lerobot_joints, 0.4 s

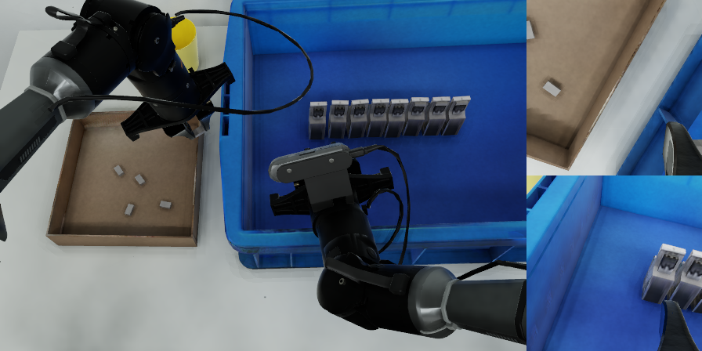R joints 69 100 -44 85 -53 -56, 295 -33 142, 91 9 -40, 17 -97 17, 28. L joints -25 100 -83 -2 67 -55, 337 136 154, 15 -9 -98, 49 -86 16, 15. Camera -19 -1 715, 45 7 -89, 3 -100 -6
{"right_j1.pos": 69.0, "right_j2.pos": 100.3, "right_j3.pos": -44.2, "right_j4.pos": 84.6, "right_j5.pos": -53.4, "right_j6.pos": -55.8, "right_grip.pos": 28, "left_j1.pos": -24.7, "left_j2.pos": 99.5, "left_j3.pos": -82.6, "left_j4.pos": -2.5, "left_j5.pos": 66.6, "left_j6.pos": -54.8, "left_grip.pos": 15}

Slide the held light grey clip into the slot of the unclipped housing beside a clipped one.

{"right_j1.pos": 76.4, "right_j2.pos": 103.7, "right_j3.pos": -51.2, "right_j4.pos": 89.9, "right_j5.pos": -59.7, "right_j6.pos": -62.5, "right_grip.pos": 29, "left_j1.pos": -31.0, "left_j2.pos": 99.0, "left_j3.pos": -86.2, "left_j4.pos": -2.8, "left_j5.pos": 66.1, "left_j6.pos": -52.4, "left_grip.pos": 12}
